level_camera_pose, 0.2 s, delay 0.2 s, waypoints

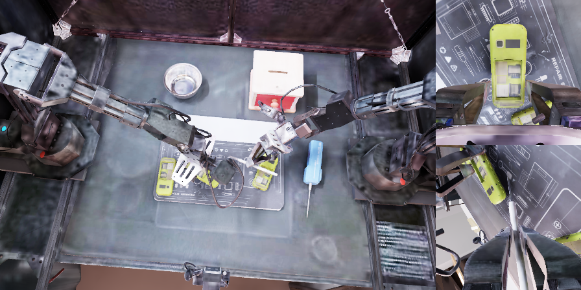R 103 794 262, -75 58 -32, 54 81 21, 7. L -48 822 257, 8 100 0, -51 4 -86, 46. Camera 865, 2 93 37, 100 -2 0
R526699315425558468554581521007 L488706314508600500449504414046

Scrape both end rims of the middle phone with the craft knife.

R526698316425557468553582521000 L492705314501600501400501491001
